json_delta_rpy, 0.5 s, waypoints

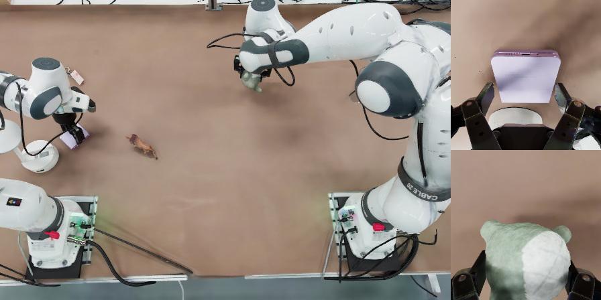R 520 -154 88, 1 -1 -100, -24 -97 1, 71. L 316 540 18, -22 20 -96, -68 -74 0, 80. Camera -157 -17 1035, 37 -2 -93, -3 -100 1

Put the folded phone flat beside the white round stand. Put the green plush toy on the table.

{"right": {"position": {"x": 12.9, "y": 50.8, "z": -53.4}, "rotation": {"roll": 0.5, "pitch": 0.5, "yaw": -2.0}, "grip": 0.37}, "left": {"position": {"x": 9.0, "y": -9.6, "z": 33.6}, "rotation": {"roll": 2.2, "pitch": -1.8, "yaw": 5.3}, "grip": 0.74}}
